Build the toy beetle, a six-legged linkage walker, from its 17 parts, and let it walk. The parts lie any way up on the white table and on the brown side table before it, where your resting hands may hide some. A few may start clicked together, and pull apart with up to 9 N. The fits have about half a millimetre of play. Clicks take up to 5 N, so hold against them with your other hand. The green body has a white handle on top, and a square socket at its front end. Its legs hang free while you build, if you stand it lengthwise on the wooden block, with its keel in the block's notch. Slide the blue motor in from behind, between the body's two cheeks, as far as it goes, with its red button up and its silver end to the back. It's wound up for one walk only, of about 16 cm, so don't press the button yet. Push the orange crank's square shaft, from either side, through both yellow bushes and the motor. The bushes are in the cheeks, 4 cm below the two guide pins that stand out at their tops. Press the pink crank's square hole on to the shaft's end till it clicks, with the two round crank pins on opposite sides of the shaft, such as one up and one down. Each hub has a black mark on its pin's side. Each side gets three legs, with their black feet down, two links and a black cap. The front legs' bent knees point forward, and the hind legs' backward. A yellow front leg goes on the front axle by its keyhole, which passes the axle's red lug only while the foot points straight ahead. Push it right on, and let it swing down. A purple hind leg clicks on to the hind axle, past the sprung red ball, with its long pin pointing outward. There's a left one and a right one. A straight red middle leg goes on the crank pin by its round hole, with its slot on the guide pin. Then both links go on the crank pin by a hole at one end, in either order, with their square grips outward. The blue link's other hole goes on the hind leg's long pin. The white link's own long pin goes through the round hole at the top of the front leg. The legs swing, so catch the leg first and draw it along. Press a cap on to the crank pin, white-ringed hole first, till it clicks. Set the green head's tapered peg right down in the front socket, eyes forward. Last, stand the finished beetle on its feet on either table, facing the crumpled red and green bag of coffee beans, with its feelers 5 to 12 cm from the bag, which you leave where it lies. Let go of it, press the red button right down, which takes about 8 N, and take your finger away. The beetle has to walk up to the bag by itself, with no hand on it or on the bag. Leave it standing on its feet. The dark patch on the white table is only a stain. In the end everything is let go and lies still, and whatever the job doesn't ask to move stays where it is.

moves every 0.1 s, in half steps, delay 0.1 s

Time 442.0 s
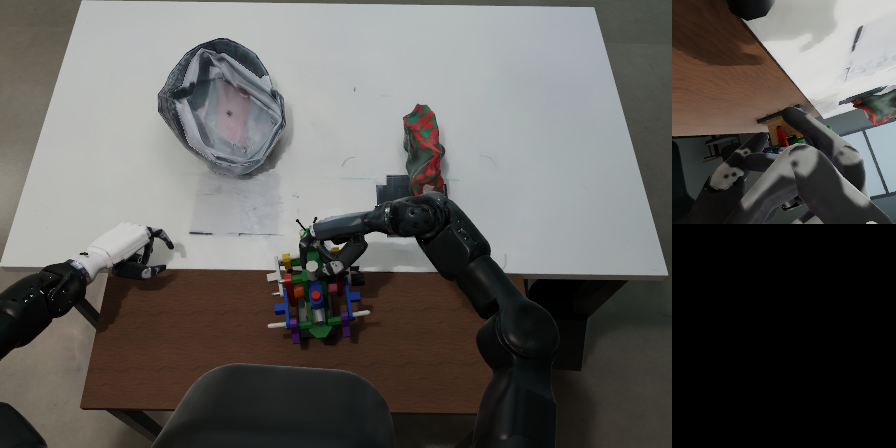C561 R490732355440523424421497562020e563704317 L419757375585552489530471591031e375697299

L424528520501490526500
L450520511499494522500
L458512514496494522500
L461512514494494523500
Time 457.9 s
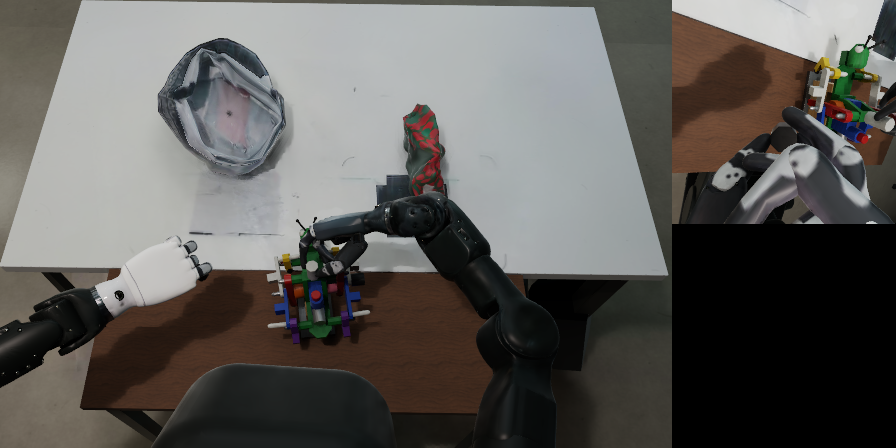C561 R490732355440523424421497561020e563704317 L446721351544589514585453525020e364690284

L517462500491486469490
L520476497489484467490
L522482496490484466490
L526498494488486465490
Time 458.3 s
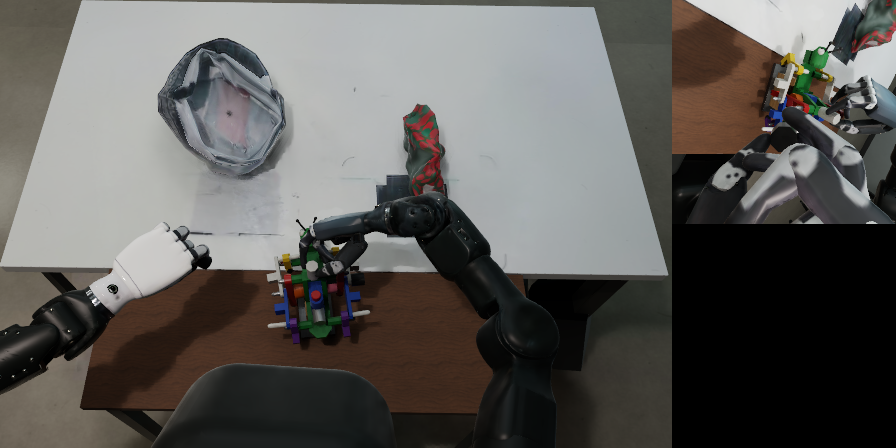C561 R490732355440523424421497562020e563704317 L448713352562577515568438539020e364692283

L525506496487486463490
L526520494487486463490
L526526494488486465490
L526540494487486463490e541650473
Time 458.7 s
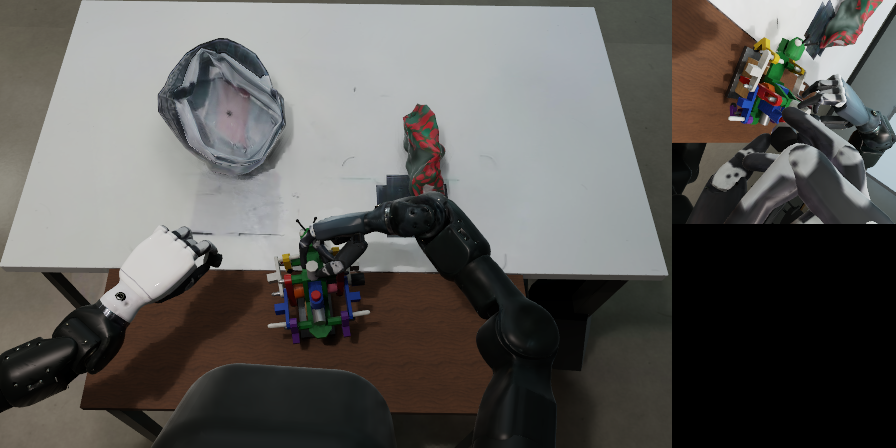C561 R490732355440523424421497562020e563704317 L452713353577561518546427550020e367704283

L525552493485486462490
L523572492480484459490
L521582495481482462490e577644440
L520586497482484463490
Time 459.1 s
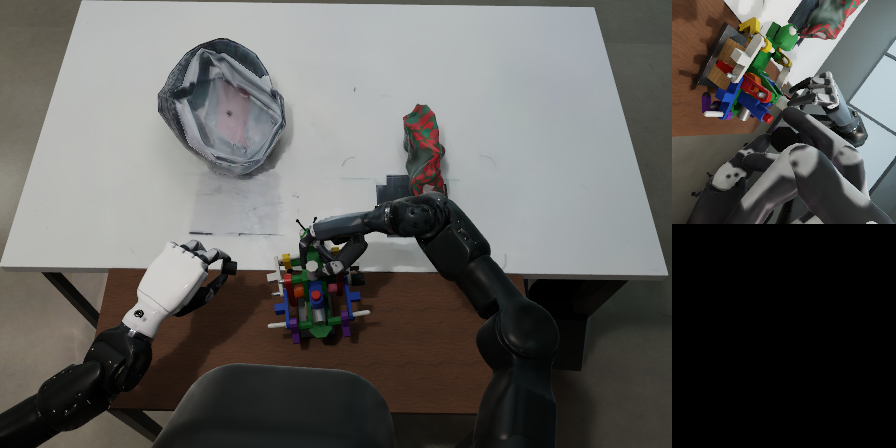C561 R490732355440523424421497561020e563704317 L457721352588542522522422558020e377730277

L519588494484486467490
L515570496489488475490
L512566497491492481490e564566445
L511560495493494485490e566562446
